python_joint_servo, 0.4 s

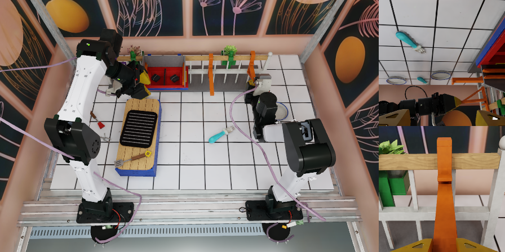R joints 7 98 36 57 8 1, 462 -266 161, 100 -1 -9, -1 -100 0, 16. L joints -10 110 119 -85 36 -109, 371 142 256, 9 -61 -79, 99 9 4, 40. Camera -164 1 945, 48 0 -88, -1 -100 0
right.servo_j([0.127, 1.714, 0.629, 1.001, 0.142, 0.015])
right.gripper.move(0.016)
left.servo_j([-0.174, 1.916, 2.072, -1.482, 0.629, -1.904])
left.gripper.move(0.040)

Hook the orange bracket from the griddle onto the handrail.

right.servo_j([0.131, 1.751, 0.610, 1.033, 0.146, 0.019])
right.gripper.move(0.000)
